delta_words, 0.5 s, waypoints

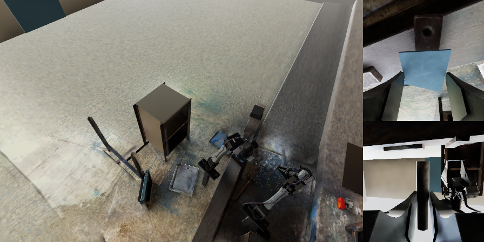R 879 1564 681, -52 65 56, -75 -2 -67, 19. L 579 1608 814, 14 98 -13, -79 3 -61, 62. Camera 1971, 0 79 62, 100 0 0

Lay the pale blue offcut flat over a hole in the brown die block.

R right 1 near 1 tipaway 0 close 19 L right 16 down 56 near 19 ccw 1 close 11
